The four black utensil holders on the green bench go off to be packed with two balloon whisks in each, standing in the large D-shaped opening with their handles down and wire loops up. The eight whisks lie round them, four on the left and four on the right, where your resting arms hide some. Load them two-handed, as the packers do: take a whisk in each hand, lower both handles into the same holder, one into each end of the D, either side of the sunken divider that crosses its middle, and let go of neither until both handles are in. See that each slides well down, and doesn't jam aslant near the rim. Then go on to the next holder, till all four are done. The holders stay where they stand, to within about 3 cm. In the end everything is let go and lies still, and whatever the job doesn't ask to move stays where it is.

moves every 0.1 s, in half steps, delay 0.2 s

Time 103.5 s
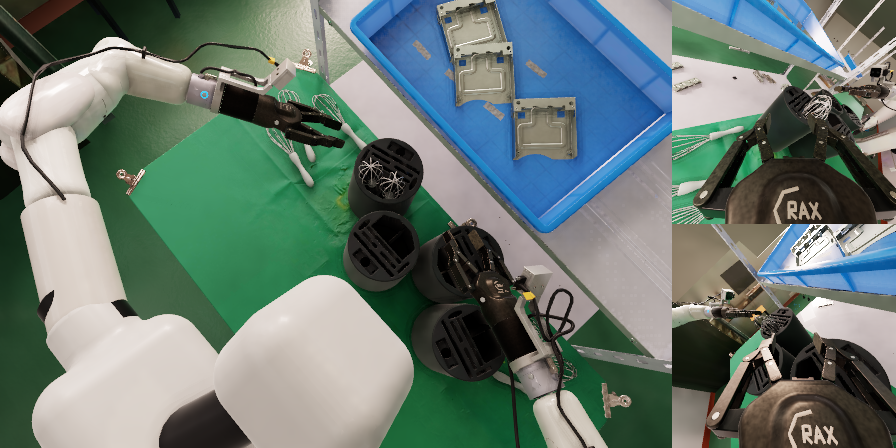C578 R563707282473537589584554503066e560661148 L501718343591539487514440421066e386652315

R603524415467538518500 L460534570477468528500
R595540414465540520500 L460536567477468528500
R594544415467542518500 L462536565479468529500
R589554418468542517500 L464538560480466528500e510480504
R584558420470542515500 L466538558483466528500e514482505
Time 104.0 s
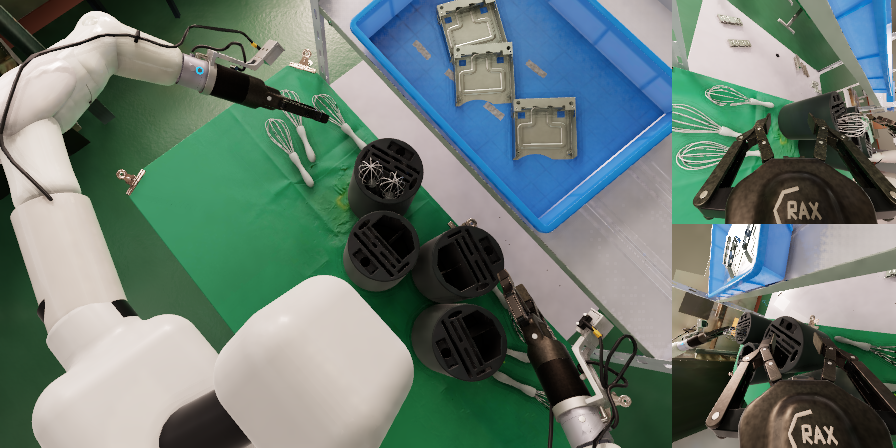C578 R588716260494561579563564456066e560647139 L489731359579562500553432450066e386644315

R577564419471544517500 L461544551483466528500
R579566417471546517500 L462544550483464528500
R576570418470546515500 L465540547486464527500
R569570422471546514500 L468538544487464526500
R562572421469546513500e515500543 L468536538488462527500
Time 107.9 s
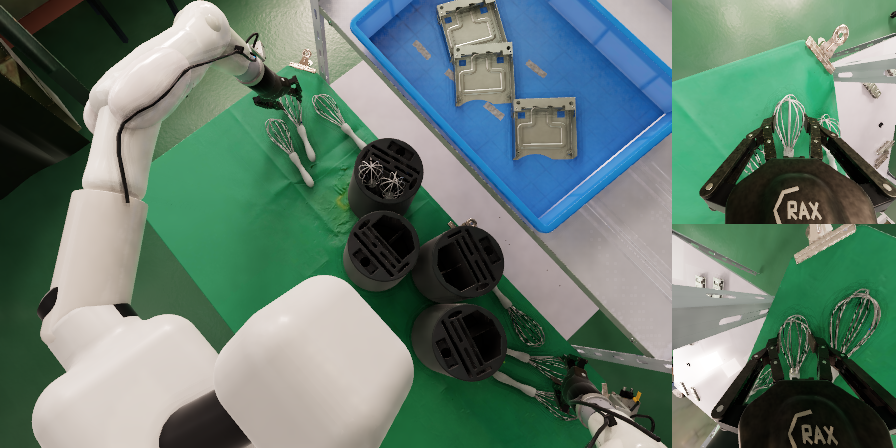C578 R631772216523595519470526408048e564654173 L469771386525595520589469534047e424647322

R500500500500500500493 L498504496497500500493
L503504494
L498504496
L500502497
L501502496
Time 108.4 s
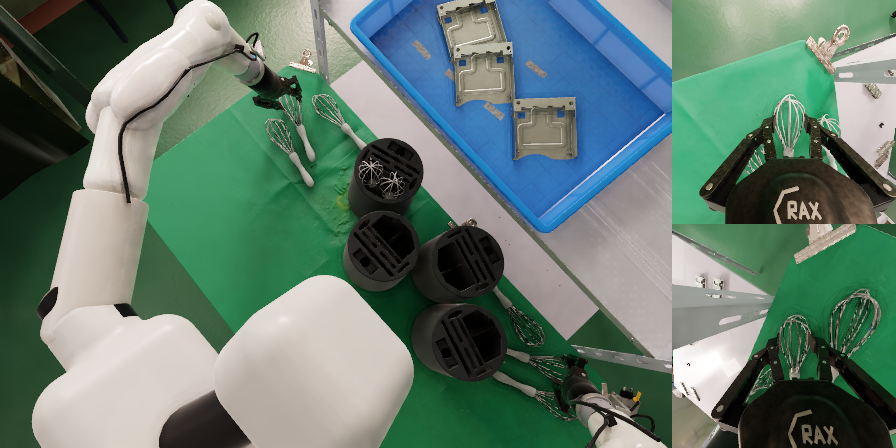C578 R631772216523595519470526408048e564654172 L469771386525595520589470534047e424646322

L501502496
R501490501507494498490 L508478491500506494490
R504480504513486498490 L518452487500512489490
R510462495520480494490 L529410486502520480490
R506450497525476493490 L540388474503528476490
R502440489528474490490 L545380463504532472490
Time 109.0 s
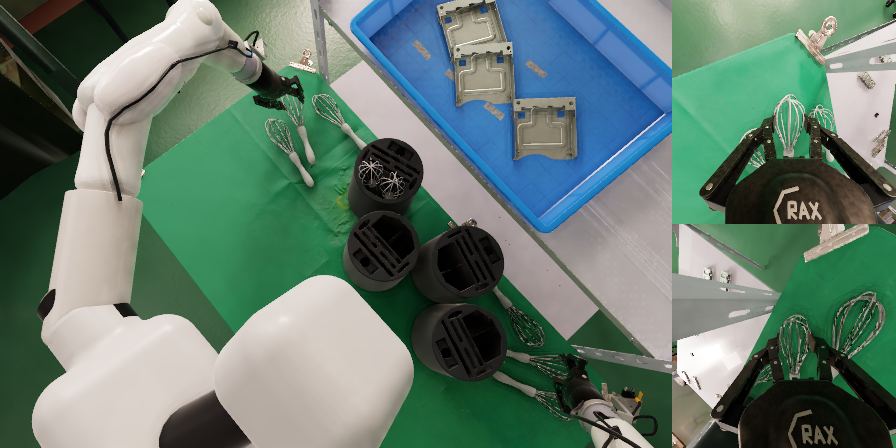C578 R631768218522593529481533408048e563654164 L473763382533593516590464524047e417642322

R500436489529478489490 L548384454504532472490
R492432488528478485490 L549392444507532471490
R488428486528478482490 L554396441509534470490
R485424484526478481490 L553400437510536471490
R482422481526480481490 L554404430510534471490
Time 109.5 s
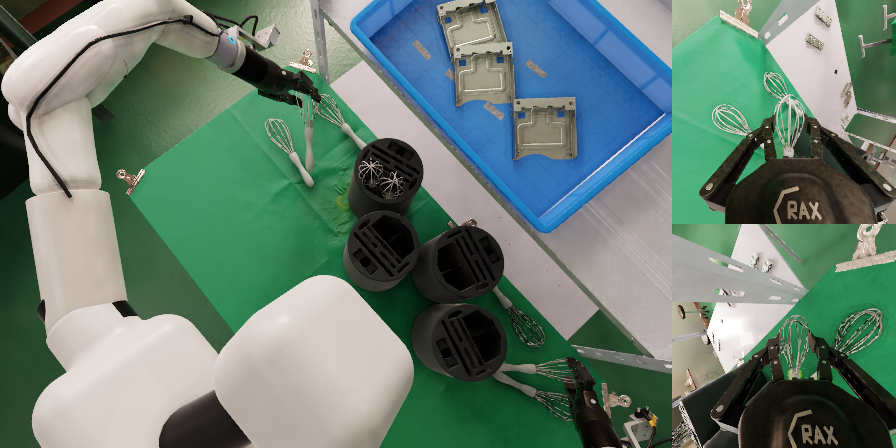C578 R628752218521580557511556418048e559653141 L487735369558581507581442492047e400634319

R477422487523482481490 L558408423511534470490e448514485
R475422485522484479490 L558410423513534471490
R474420490520484478490 L552420420514534473490
R474422487519484479490 L554422414514534473490
R471422490519484479490 L559424413513532471490
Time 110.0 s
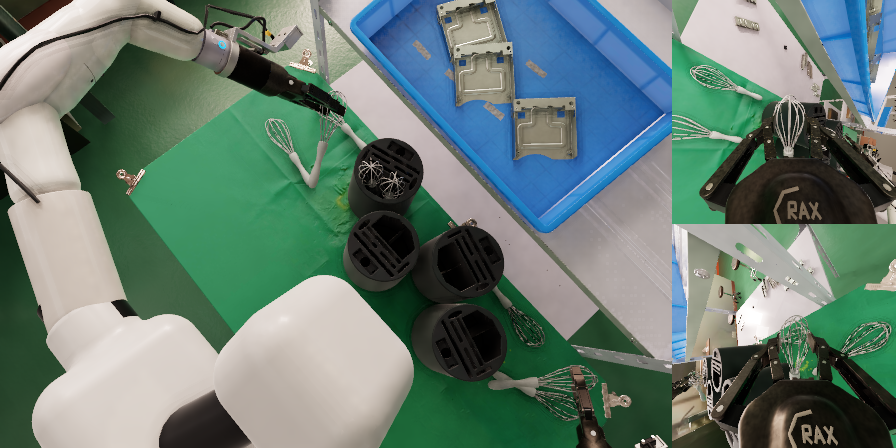C578 R621733216523562576537566435048e550652123 L502712349576564493557428460047e390635316

R473424491517486478490 L559432410514532473490
R470424494517488478490 L564438410516532474490
R470424497516488480490 L568440408517532472490
R469426498515488478490 L571446402517532472490
R469422501516488477490 L571452399516532471490
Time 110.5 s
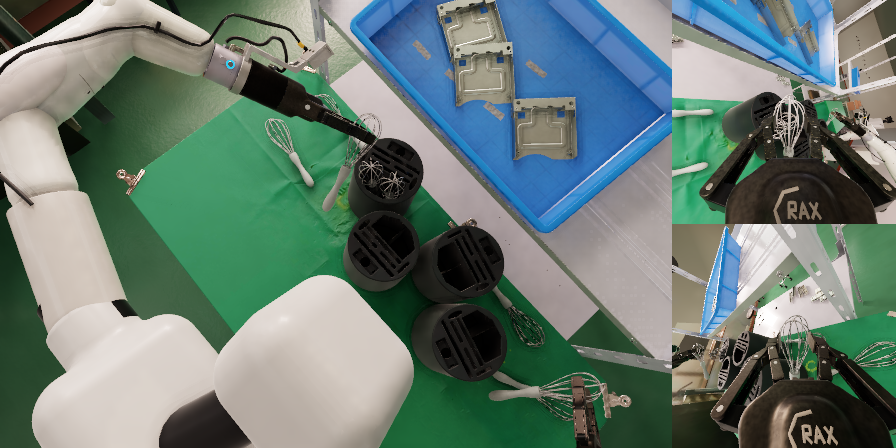C578 R613713215521544587559565453048e544647115 L519693326586546477522427436047e389639316

R468424503515488478490 L572460398516530471490e536536514
R466426504513488477490 L574466396514530473490e543540515
R463428507515486475490 L571476394517530472490
R464428510515488475490 L572478389517528470490
R462430514516488474490 L570476385516526468490
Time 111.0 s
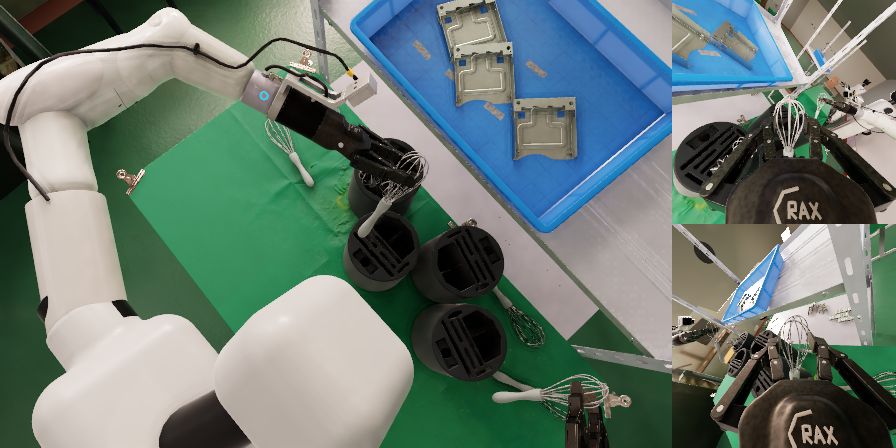C578 R603694217518527595578554470048e541641111 L537681301587528460483440422047e399646320

R460432517516488471490 L570478385516524468490
R454440523517488470490 L569480384516522468490
R450444528518488468490 L567482380516522465490
R442456534520488467490 L563488376516522465490
R435466538521490465490 L563492373514520467490
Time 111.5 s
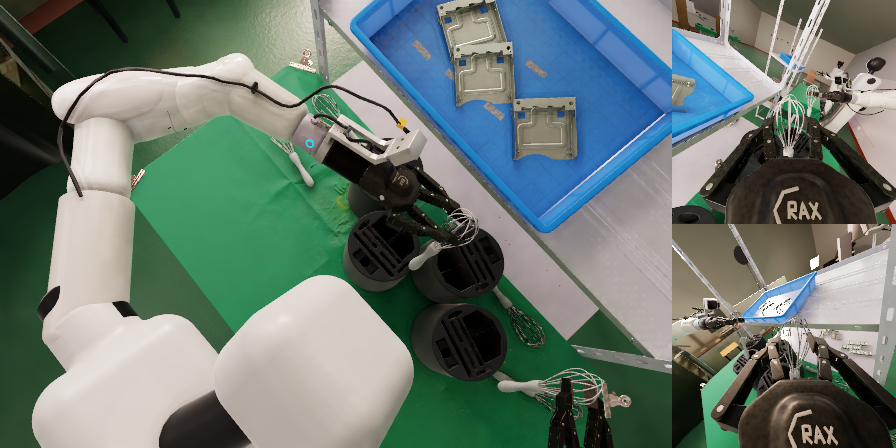C578 R592678223511508599594532486048e540640111 L555674274583510445451466420047e415657321

R441484535519492471490 L553496386513514471490
R447492531516494477490 L545500398512512475490
R459500524511496483490 L532502421510508480490
R467502518508496486490 L526502437506506484490e541548473
R482502511505498491490 L517504458504504490490e529536478
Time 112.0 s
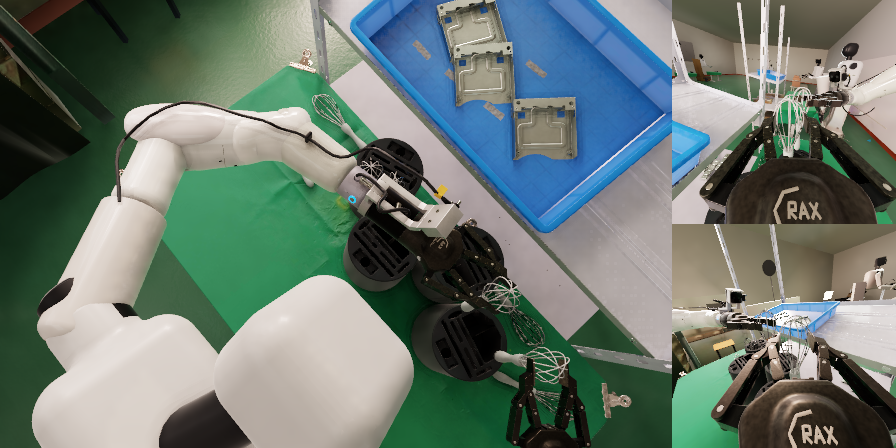C578 R578674231504492600600507496048e541645112 L567672248577498436436492423047e431671317

R488502508504500496490 L510506471503504494490
R494500503 L505502488
L501498496
hold
hold
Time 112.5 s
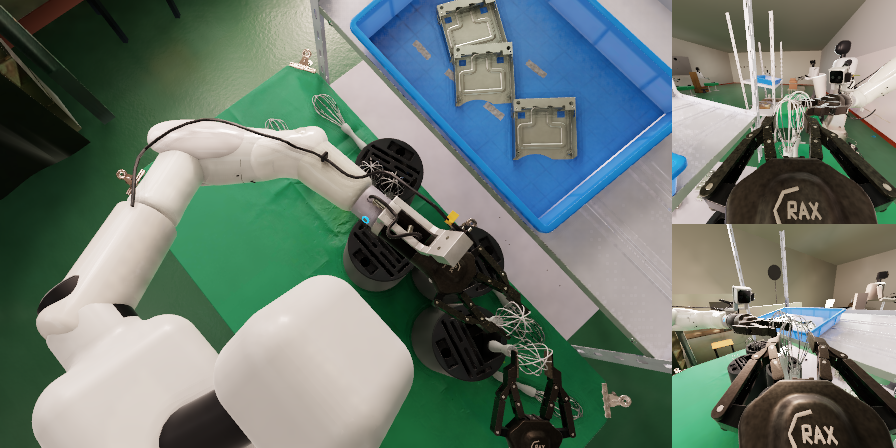C578 R575674233503489599600502497048e541648112 L570673242575495434434498425047e436676313

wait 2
R501508499499500499508 L500508503500500500508
R503514497 L500516500
R501532499 L499532499
R499544501500502500500 L498544496
R496558502 L500562497
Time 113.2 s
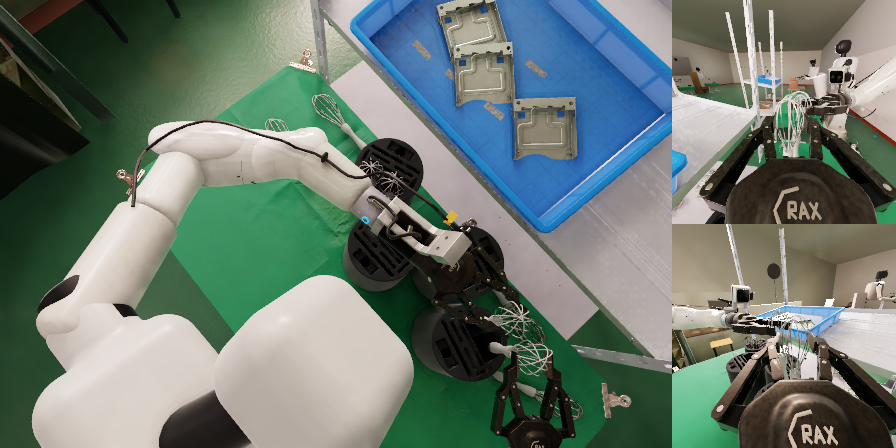C578 R575677232504489599600501497049e541651113 L570676243575495435434498425047e437678312

R499566501500504503500 L500570494500500503500
R497574503500504500500 L498578493502500507500
R497576503501504501500 L498578493503502508500
R497576503501504501500 L498578493505502507500
R494574503500504500500 L500574492505502507500
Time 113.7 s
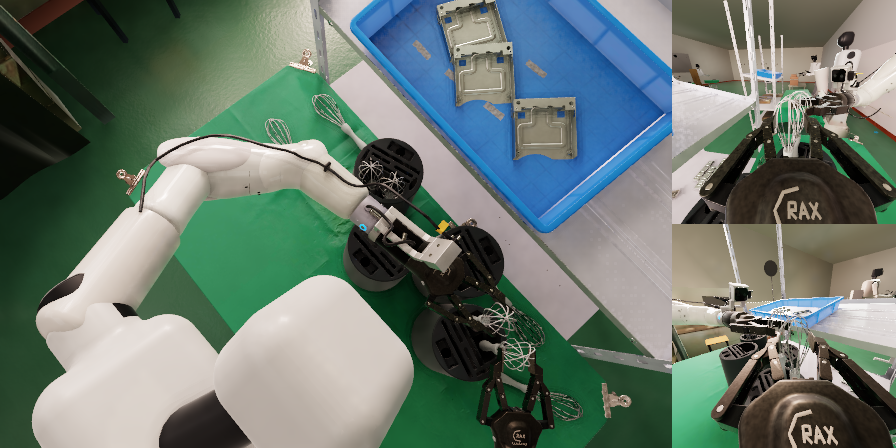C578 R575694233507489599600501493049e541664116 L570693243576499435435498424047e437685308

R494560503 L497562492505500507500
R496548504500502503500 L498550493
R497532503e483538509 L498534496502500504500
R497522500e483530506 L498524496
R500512500501502499518 L500510497500502500520
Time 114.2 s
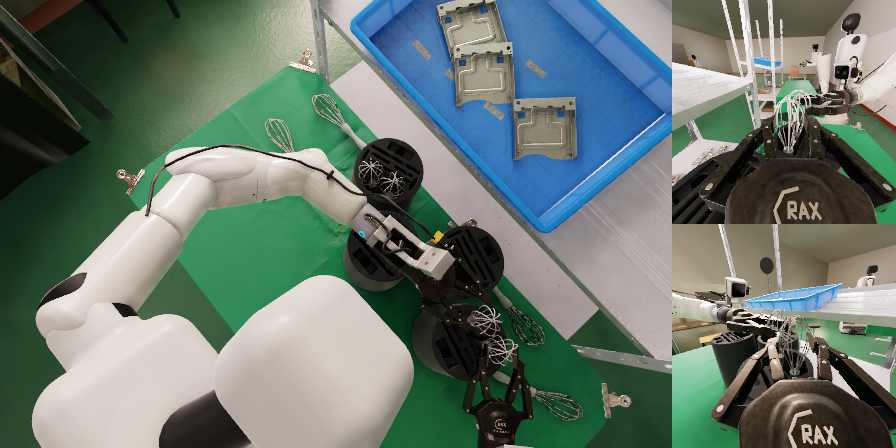C578 R575708233509490599600502491049e538677121 L570708242576505435435497424047e439688306

R500506500501502499518 L501508499500502500520
R500502500500500500513 L500502497500500500514
hold
hold
L500504503
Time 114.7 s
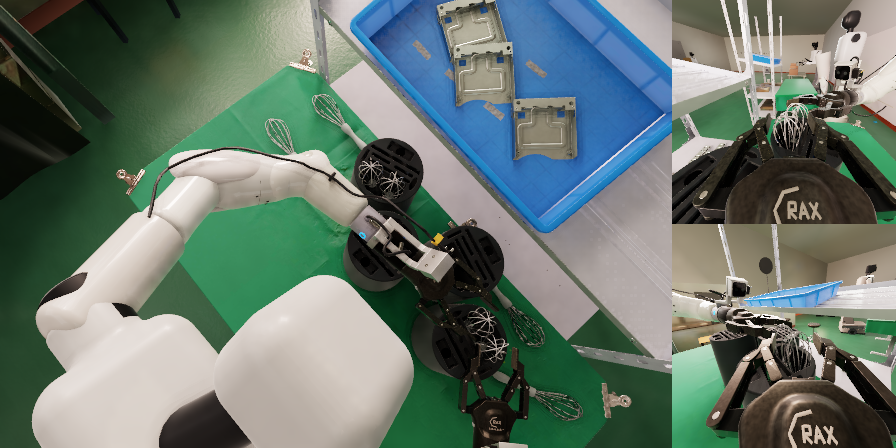C578 R574710233510489599599502490066e536680121 L570709241575505434434498424066e439689305

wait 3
R500492494500498503500 L479476508493502496500
R497484489499496507500 L461450516484502494500
R491474478496492510500 L431414534474500490500
R486470471494488516500 L408390541468502487500
R477472468491486519500 L400384549467502486500
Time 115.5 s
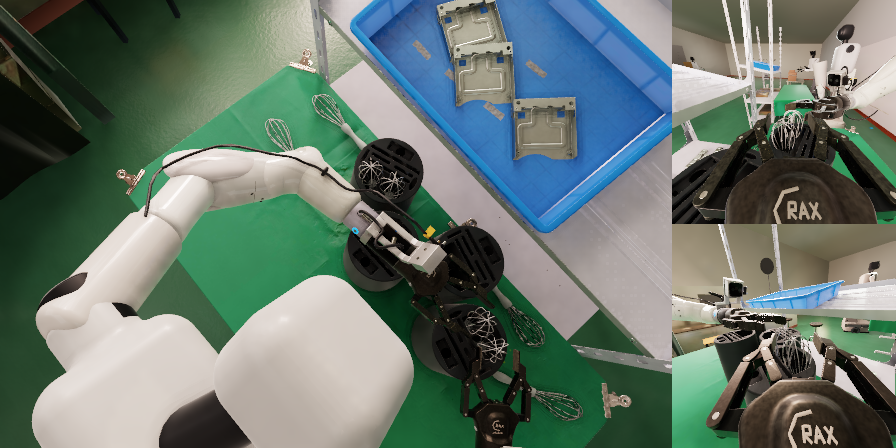C578 R574707231507491599600507493066e538676120 L563698244574495434433493426066e433689306

R473474470491486519500 L399384548467502486500
R466482472488486519500 L396386548465502484500
R462488476488486519500 L396388548467502483500
R458496478488488522500e498460482 L396388548467504483500
R457502479488488522500e495466485 L393386548467504483500
